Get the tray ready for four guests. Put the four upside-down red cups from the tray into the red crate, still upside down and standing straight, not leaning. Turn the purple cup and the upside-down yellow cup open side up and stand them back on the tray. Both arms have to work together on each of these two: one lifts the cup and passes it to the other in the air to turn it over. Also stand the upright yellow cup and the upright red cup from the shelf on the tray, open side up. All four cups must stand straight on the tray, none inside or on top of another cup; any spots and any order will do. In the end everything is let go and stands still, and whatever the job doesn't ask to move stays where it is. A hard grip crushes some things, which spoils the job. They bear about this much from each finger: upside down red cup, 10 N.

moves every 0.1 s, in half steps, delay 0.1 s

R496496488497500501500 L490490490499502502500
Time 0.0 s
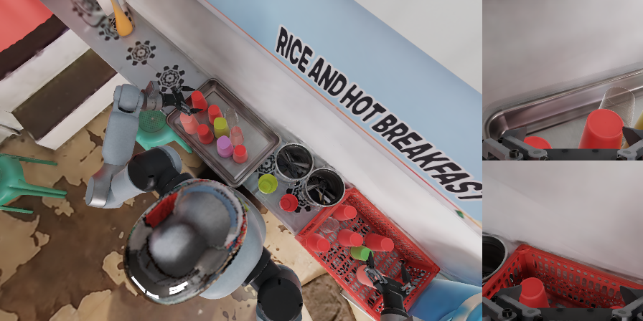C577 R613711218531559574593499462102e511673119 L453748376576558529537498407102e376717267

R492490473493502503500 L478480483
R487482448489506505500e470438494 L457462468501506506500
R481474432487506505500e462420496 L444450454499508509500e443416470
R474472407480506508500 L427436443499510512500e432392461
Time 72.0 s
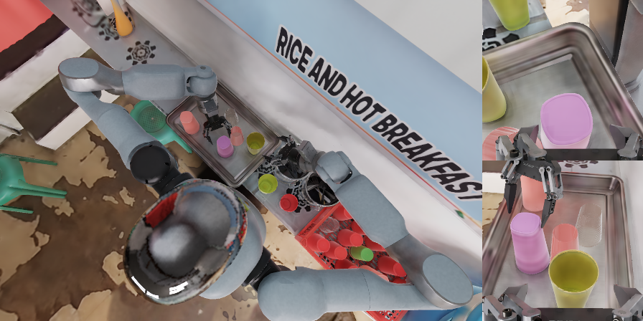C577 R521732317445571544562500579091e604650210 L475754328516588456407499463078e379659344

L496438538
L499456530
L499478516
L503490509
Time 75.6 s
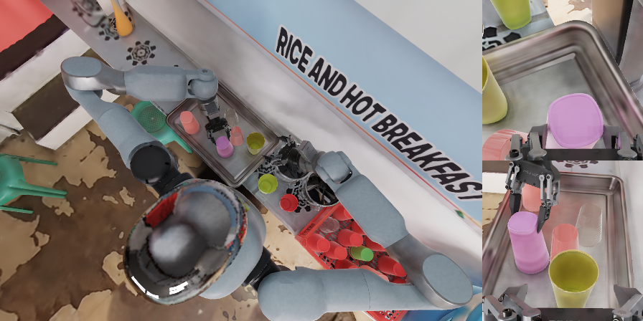C577 R521732317445571544562500579091e604650210 L477758327517589457407500463058e380659346

hold
L500486500
L500470500
L502440501
L506418502
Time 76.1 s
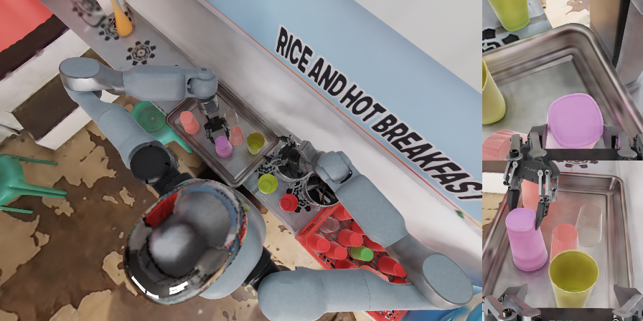C577 R521732317445571544562500579091e604650210 L476755327517589457407499462058e379659345

L508398503
L508386503
L508396503
L507410505
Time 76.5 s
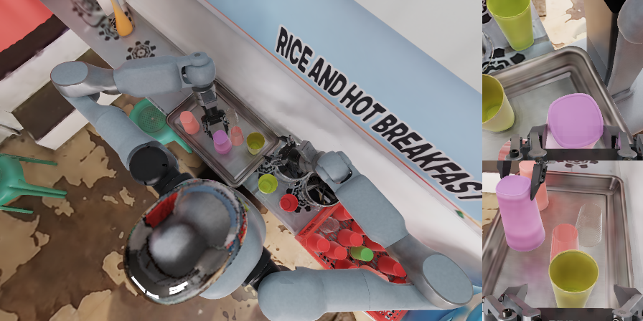C577 R521732317445571544562500579091e604650210 L476735327517588456407499462058e376659342

L503436502
L503456502
L498480499
L500492500
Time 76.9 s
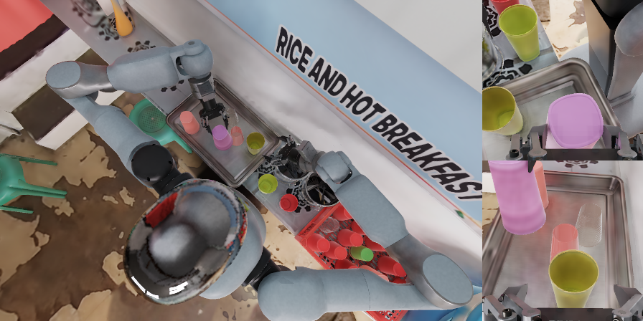C577 R521732317445571544562500579091e604650210 L477724327518588457408501462058e375658341

hold
L500496500
L500496500
L500496500
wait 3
R502494497501502506510 L507494497494496498490
R504488491502506511510 L513490495487494498490
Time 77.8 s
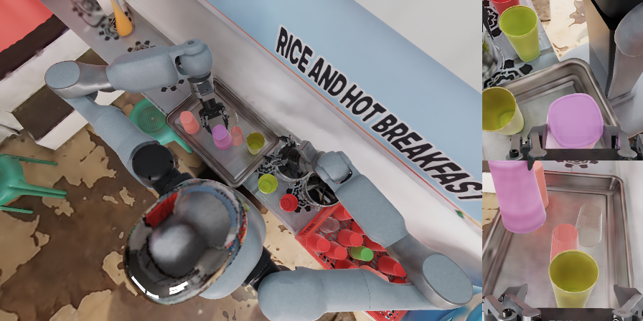C577 R521732317444570544562500578092e605650208 L477723327519588457408501462058e375658341

R509480480504512522508 L528484495475486495490
R512472472507514529500 L537478492466482493490
R519468462508520537500 L544472492460478492490
R519462458509522543500 L550470491455474491490
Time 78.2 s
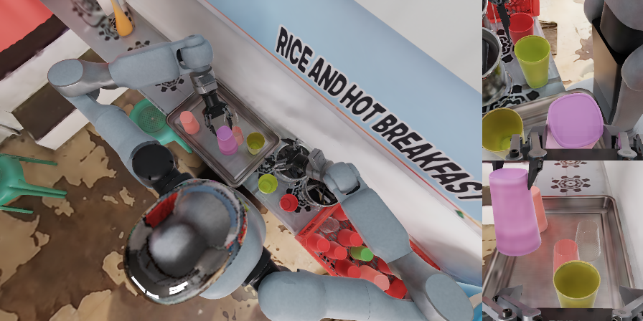C577 R523726313438558552568507573101e604654196 L483719323527577442411496454058e377658342

R522464454510524546500 L552470492452474492490
R523464455510524546500e468542391 L550468491452474492490
R522466454509524547500e462538399 L550468491452474492490
R521462456510524546500 L550470491452474492490
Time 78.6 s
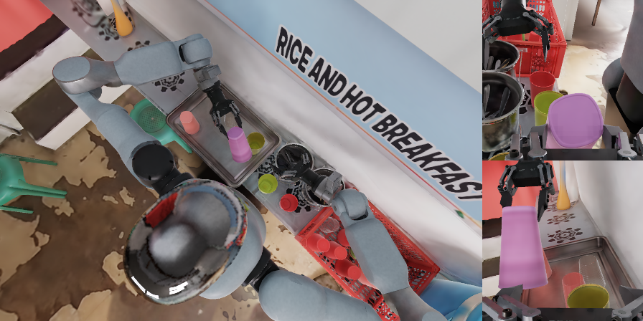C577 R528717305433532567574525563101e599661174 L493710319543551425420484442058e378658344

R522464454510524546500 L550470491452474492490
R522464454510524546500 L550470488452474492490
R522468454507522546500 L548470487452476492490
R519466455507522546500 L549470485452476492490
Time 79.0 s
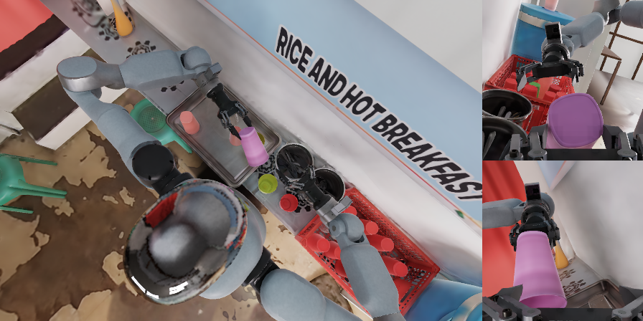C577 R533708296439504579572544554101e592664159 L504702317560520422429468437057e379659345

R521468456508524544500 L549470485452476492490
R519468455510522546500 L548468480452478492490
R519468455510522546500 L546468478452478492490
R518470456508522544500 L546468478452478492490
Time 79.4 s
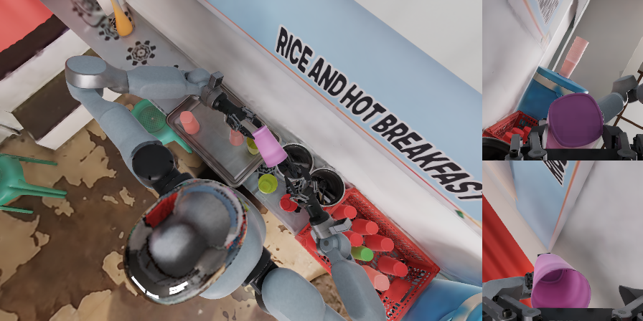C577 R538699288456479587563562547101e587664151 L515694314573489433437451439057e382660347

R514472461507518539500 L541472479457480492490
R511476466506516533500 L536476479463482494490e543494532
R509484477503510524500 L523484484475488495490e540490530
R503492485501506516500 L516488487483492496490
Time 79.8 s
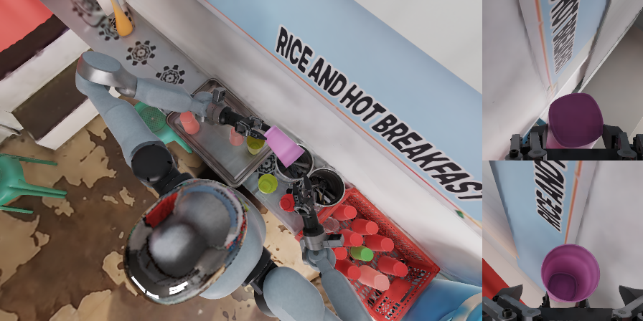C577 R542693281474465590551574543101e584664148 L523688312581468450442438447057e388660352

R502496494502504508500 L507496493491498499490
R498502496 L502500497
R496502499e495504494 L500504500
Re495504494 L500504500
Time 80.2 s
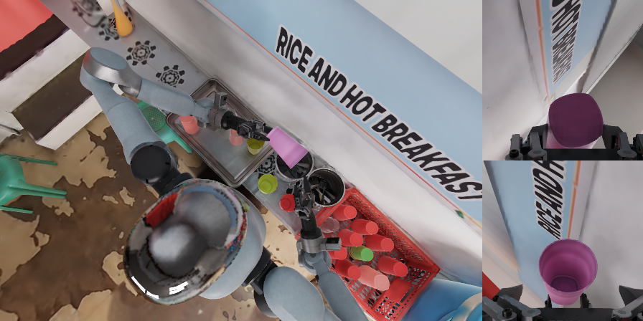C577 R542692279478463590549576543101e584664148 L525686310581464454442436449057e391659354

L499504502
L501504503
L501504503
hold
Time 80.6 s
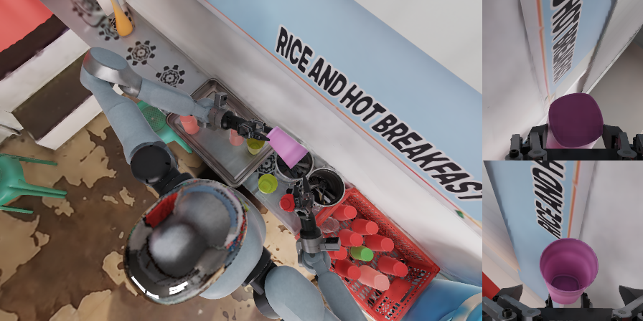C577 R542693279478463590548576543101e583665147 L525687310581464454442436449057e391659354

hold
hold
hold
R499494512
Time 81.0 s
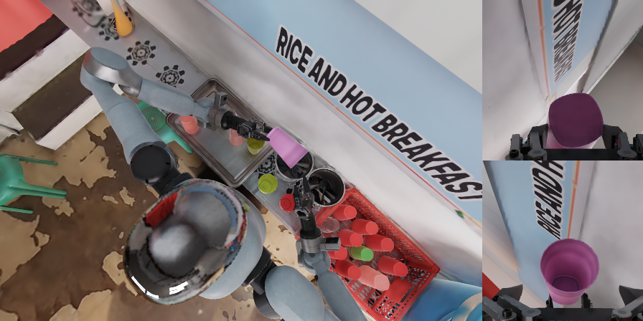C577 R542693279478463590548576543101e584665147 L525687311581464454442436449057e391659354

R499490523
R493476542
R490470556
R487466559
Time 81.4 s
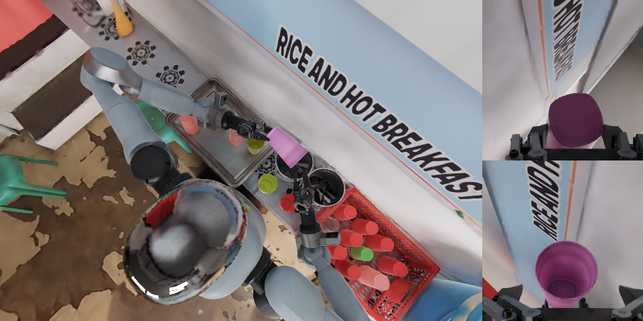C577 R542691285479464591548577542101e585667150 L525687311581464454442436449057e391659354

R485470553
R489476541e511526520
R492482529e504522512
R495492514
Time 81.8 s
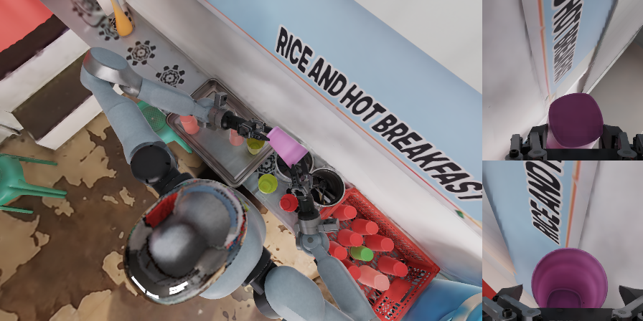C577 R540686295478464591549576542101e589672156 L525687311581464454442436449057e391659354

R497496505
hold
hold
hold
R499500502500500500470
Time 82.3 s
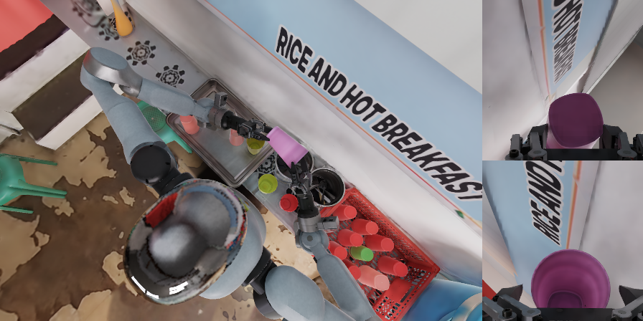C577 R539685296478463590548576543101e589673156 L525687311581464454442436449057e391659354

R499500502500500500470
R499498502500500500477
R500498500500500500493
R500500500500500500494
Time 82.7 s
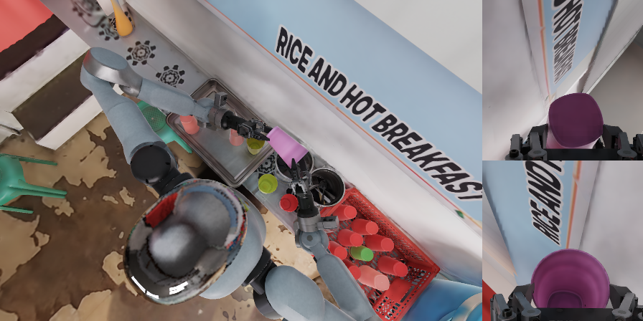C577 R539685296478463590548577543077e589673157 L525687311581464454442436449057e391659354

R500500500500500500494
R500500500500500500504 L501500498500500500522
L501500498500500500522
L500500500500500500518
L500500500500498500505
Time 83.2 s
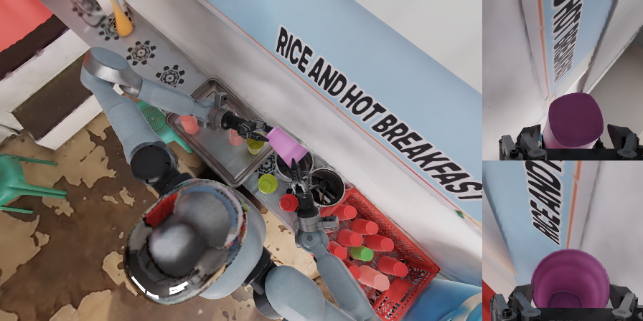C577 R539685296478463590548577543077e589673157 L525687311581464454442436450075e391659355

hold
hold
hold
L489504505
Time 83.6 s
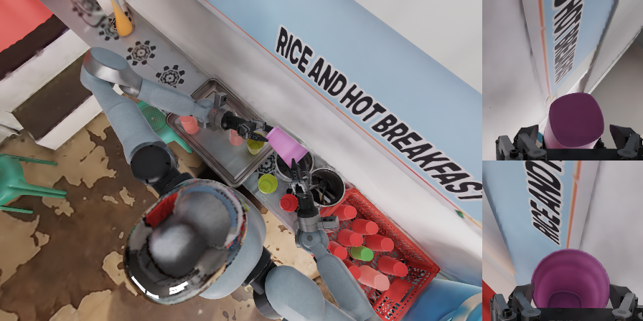C577 R539685296478463590548577543077e589673156 L525687311581464454443436449078e391659354

L480508511
R491510503496496492500 L465518522503500502500
R482520505494492484500 L455524530505500503500
R473536508489488473500 L450530541516500509500e444494454
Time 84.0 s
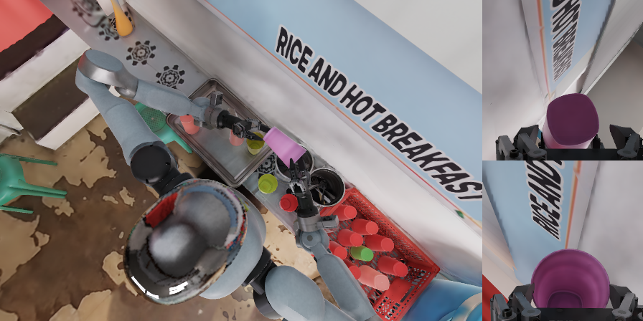C577 R537687297475466590550575543077e589673157 L519689313581465453443436449078e387659351

R465552515485486465500 L451532544525500513500
R459562518482482456500 L456528550533498515500
R452566518481480450500e504504505 L461526543536500518500
R450566519481478450500e505510513 L464524546538500519500e440532425
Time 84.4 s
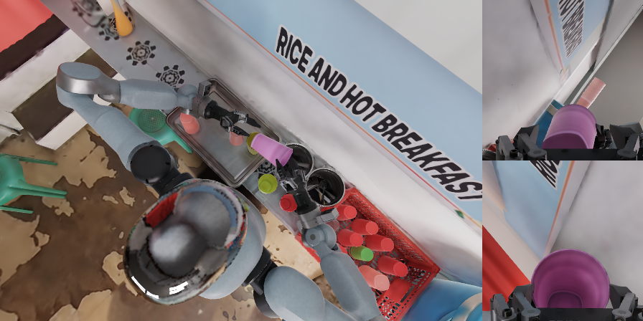C577 R528698299457486589564565541077e590671158 L509697320583483447448440439078e374659340

R448562520481478453500 L463524547538500519500e450538432
R445560520482478452500 L463522547538500516500
R444558522482478452500 L462522544539502517500
R442558521482476452500 L461522546541500518500
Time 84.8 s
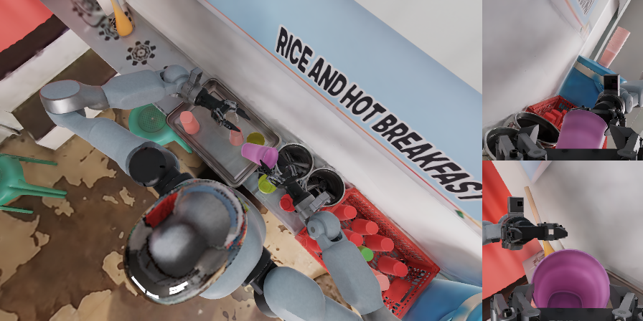C577 R517714303444518581577546544077e593674164 L501703327582510444455452425078e365664328

R440558520482476452500 L461522546541500518500
R440558520482476452500e532534609 L461522543539502517500
R439560519482476452500e527532630 L461522539539502517500
R440560520483476454500 L461524539538502519500
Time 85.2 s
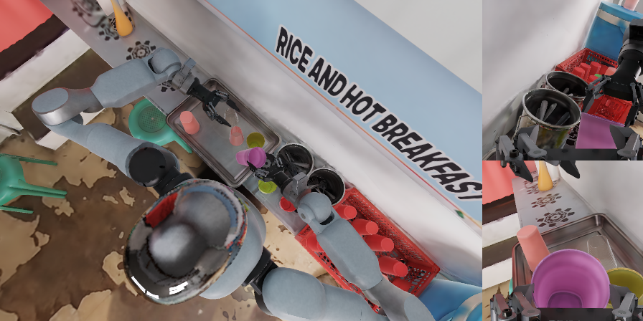C577 R506728306444550566582524551077e600678184 L492710336578537450460469414078e362666321

R440564520481476453500 L462524537538502519500
R446572522482478456500 L464524536536502518500
R445574520483476457500e483434709 L463524533535502517500
R464574514488484468500e477432664 L469520527529504515500
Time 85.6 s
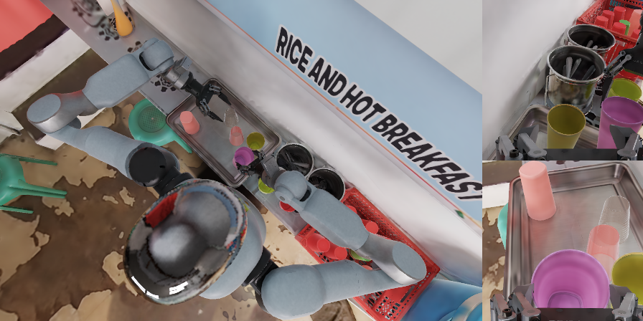C577 R494742309454574549578507562077e601680216 L484717345571560463462488408078e360666317

R487568513493488475500 L475516522524502511500
R496560502494496491500 L484510516516502509500
R499544504 L489506509511500505500
R503528499e496482517 L495502504506500502500e497486498
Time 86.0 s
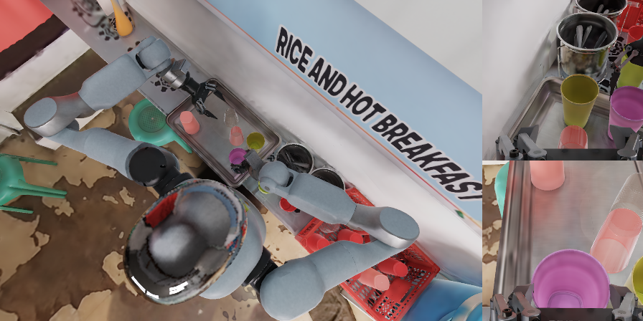C577 R490754311462582543574499567077e598673237 L479720349565570471461498408078e359666315

R502510501e498474518 Le498486499
R504506498
R504506498
R504506498 L503498499
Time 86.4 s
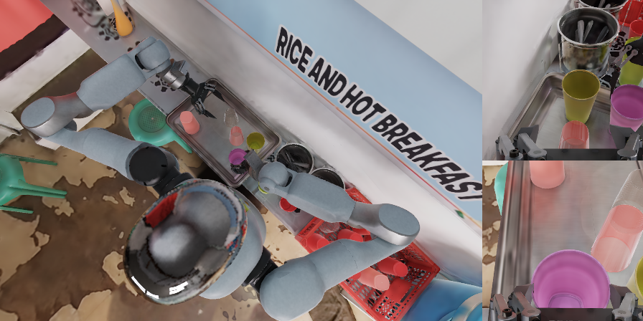C577 R490756311461581543574500567078e597671238 L478720349565571473462500408078e358664315

R504506498 L503498499
R504506498
R504506498
R504506498
R504506498
R504506498498500499515 L506502492500504500521
R504506498498500499515 L512504482500508500521
R507484497500500500512e501450513 L518508466500514500516
R508462496e504428508 L523512455497518501505
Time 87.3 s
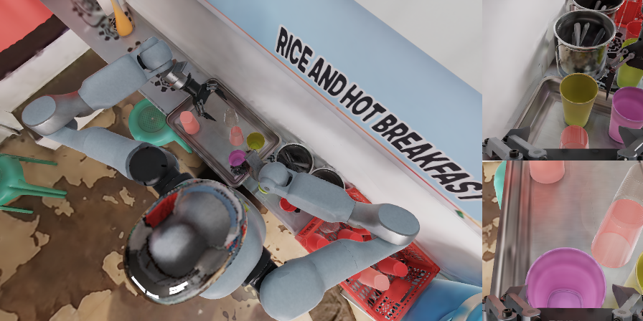C577 R491757311461582542574501567090e598670237 L480720347564571471458501409097e359664317

R536446476507498500500 L531516441497522501500
R554440452509500504500 L537518431499526502500
R582442430507502507500e539428345 L543520420501528503500
R590442421509500508500e525428311 L545520417502528501500
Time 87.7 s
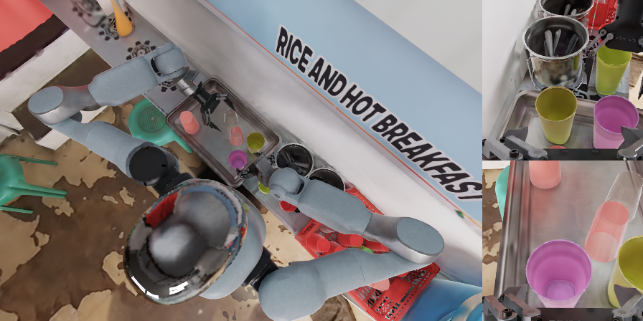C577 R499747304459580545574500567091e602657224 L487723336559571461444500417099e363663325

R601446419510504507500 L543522416501526503500
R597446419510508507500 L542524417501524506500
R599446420508512506500 L540524423504518508500
R598444421507512505500 L536524426506512509500
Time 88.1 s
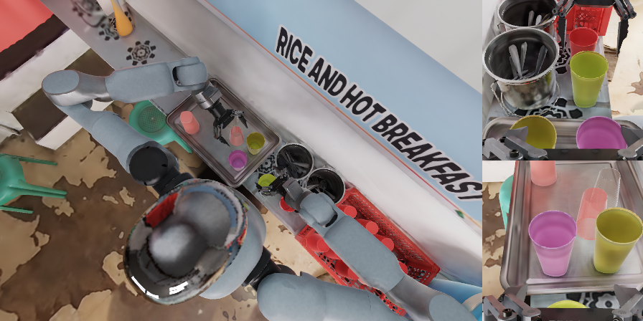C577 R518737288457575550575499566091e600649183 L497727320550573453431500428099e372660337

R598444424505516503500 L529524437508504510500
R600444428503520502500 L522522447509498511500
R601442431503524502500 L523524448511492512500
R603440430503526499500 L525526442511488512500
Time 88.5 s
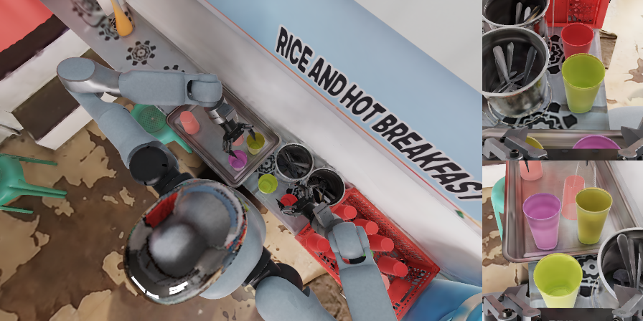C577 R537727270460574554581501559091e579658143 L504731310545579458431501427099e382658347

R608442431501530496500e366556416 L527530432508484513500
R607442428499534494500e385516438 L532534425508480513500
R598454410492534494500 L534542433511476515500e667376571
R594458402489536495500 L524548437512476518500e690396559
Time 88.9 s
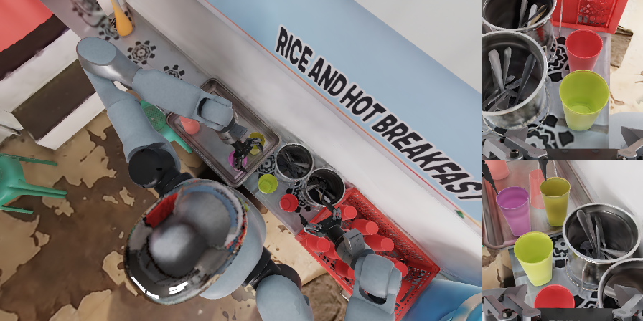C577 R556716255472575560591501542091e552670125 L513735297545583467440500420099e399649358

R584462395486536495500e392456463 L520540446510480514500e673430538
R576468385485536494500 L516530452508488510500e646456520
R566474375482534495500 L513518467504494505500
R563474373481536496500e394426485 L510510478502496501500
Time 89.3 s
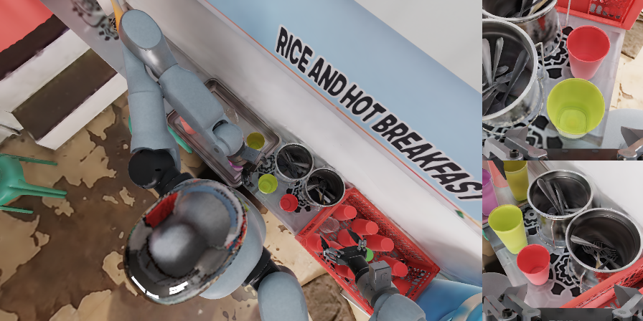C577 R571709234488581557598502519091e532664119 L517742287541588477451500413099e430635365

R557478371481536496500e399410496 L505506489e546460490
R553480366479534498500 L501502496e533446484
R544482380481530499500 L497502505
R541484395485528497500e437414518 L498502503
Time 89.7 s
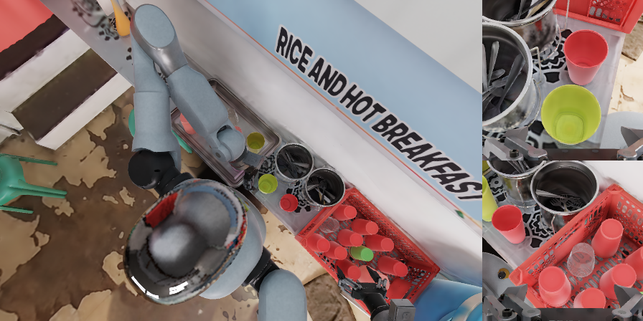C577 R582705209501588547600502495091e513650118 L518743285542588478453500412099e439629364

R528488427489520498500e449408521 Le516468487
R518494445488514499500 Le520460485
R508496474494506501500 L497502505
R504498491e494482505
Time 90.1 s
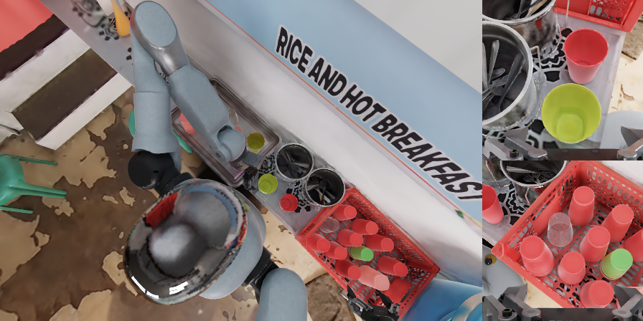C577 R587704196507591540599500483091e505638121 L518743285541588478453500412099e441625362

Re495486504
hold
hold
hold
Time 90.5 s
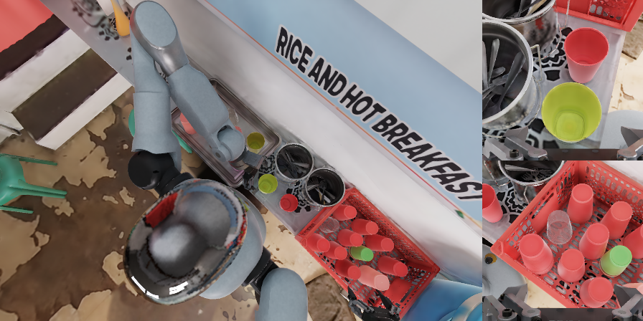C577 R587704195507592540598501482091e505636121 L518743285541588478453500412099e441624362

hold
hold
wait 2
L509516497
L517534492
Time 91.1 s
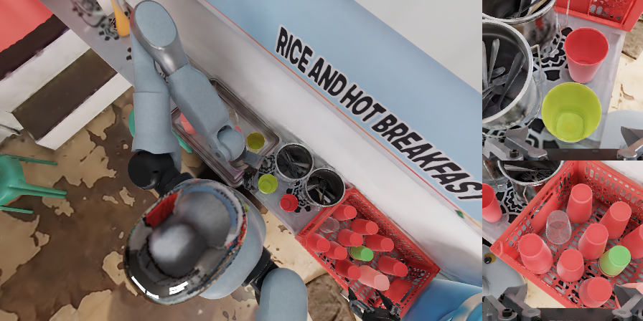C577 R587703195507592540598500482091e504636121 L518744284541588478453500412099e443624362

L528556490
L537570489e595544502
L531558490e576540499
L523544499
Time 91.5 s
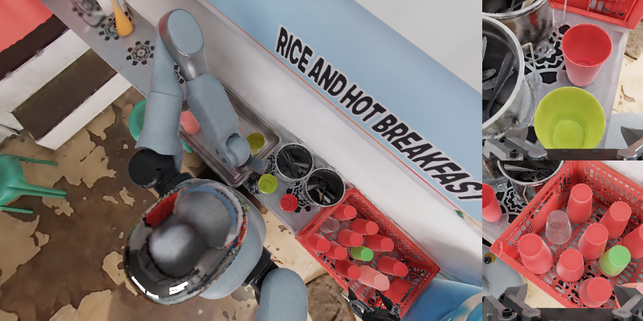C577 R587703195507592540598500482091e504636121 L523754281541588477452500412099e456630362

L513522499
L508508503
L503502502
L503500502
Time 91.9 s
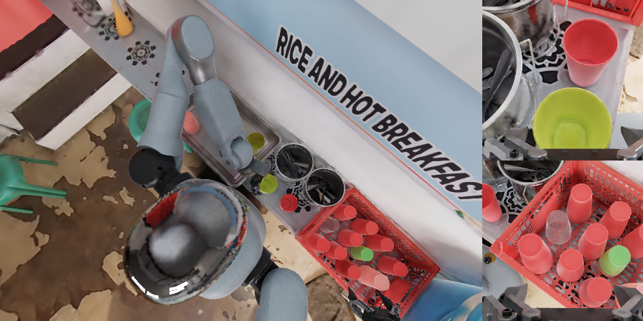C577 R587703195507592540598500482091e504636121 L525758281541588478453500412099e461633362

L503500502
L503500502
L503500502
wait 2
L502502501500500500472
L502502501500500500472
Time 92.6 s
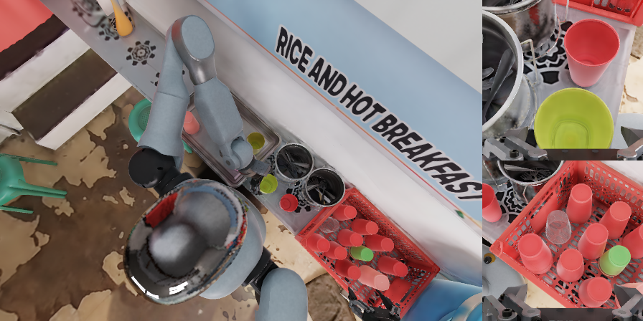C577 R587703195507592540598500482091e504636121 L525758281541588478453500412096e461634362

L502502501500498500479
L500500500500500500494
L500500500500500500494
L500500500500500500494
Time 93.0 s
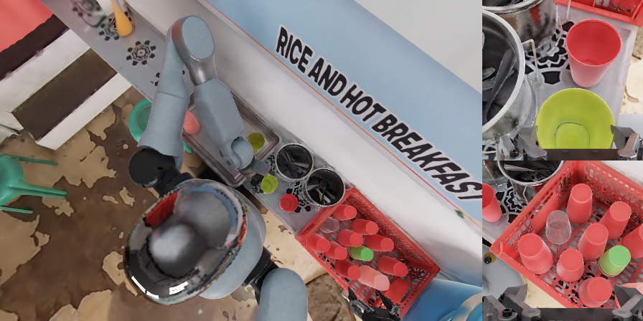C577 R587703195507592540598500482091e504636121 L525758281541588478453500412078e461633362

L500486500500500500504
L500470500
L499440497
L498422496
L501400496
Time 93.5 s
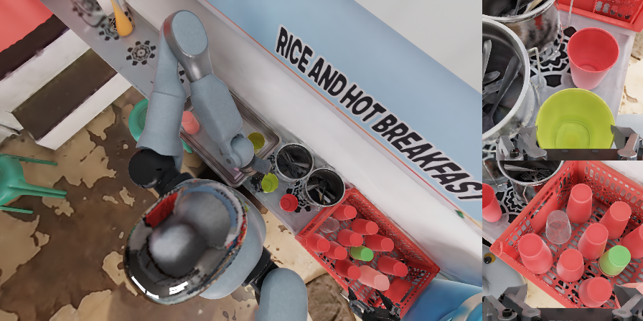C577 R587703195507592540598500482091e504636121 L525751282541589478454500411078e457628361

L501388496
L502396497
L504412498e446420458
L501438498e466426455
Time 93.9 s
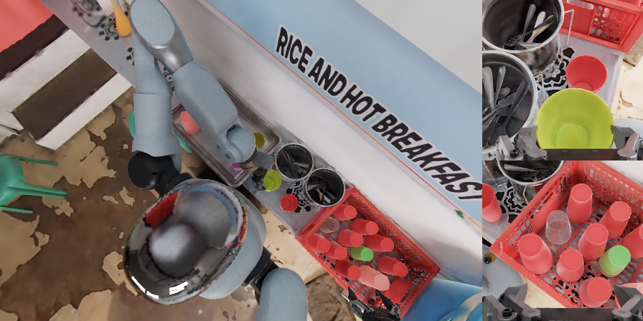C577 R587703195507592540598500482091e504636121 L525733282541589478454500411078e445617358

L501460503
L497484501
L498494499e497486491
Le500488493
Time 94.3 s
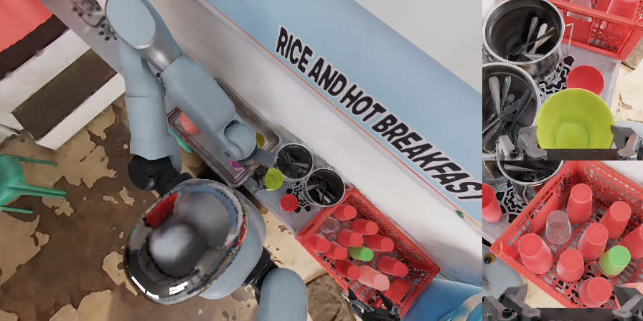C577 R587703195507592540598500482091e504636121 L526724281542588478453500412078e439607352

hold
hold
hold
L494490513498500499500
L491480528498500496500
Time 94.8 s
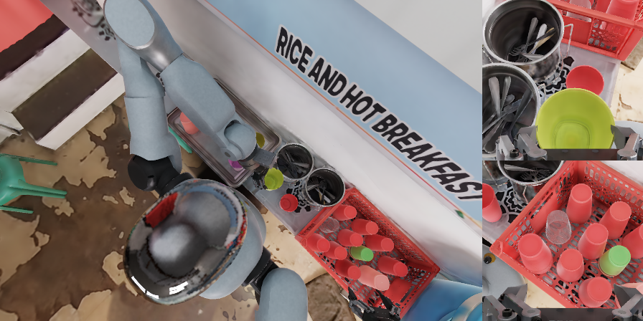C577 R587703195507592540598500482091e504636121 L525723282542588478453500412078e437606351

L482470555497498491500e384512493
L472464573493500488500e345530486
L451474593493498488500
L439486604493496488500
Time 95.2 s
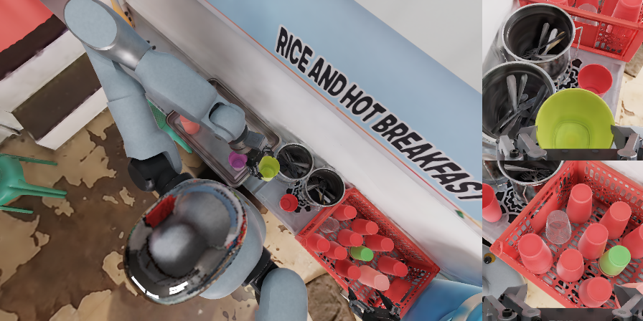C577 R587703195507592540598500482091e504636121 L521717294547585475452501412078e413612350

L421496594493498493500
L412498585495498497500e355558408
L397498580501498503500e397442367
L374500581503496507500e424382334
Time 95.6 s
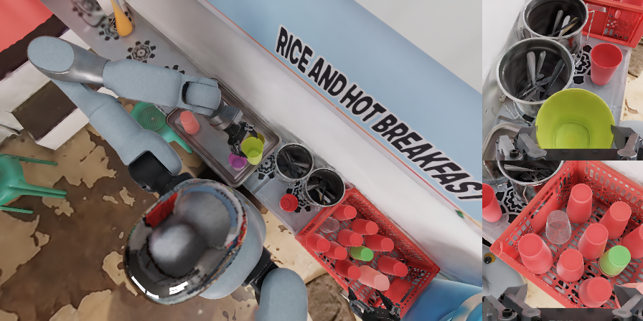C577 R587703195507592540598500482091e504636121 L506716310550582472451500413078e382629340

L362502578505494511500e444378326
L369506563507494512500e466412351
L402538540505496511500
L423568527504498508500
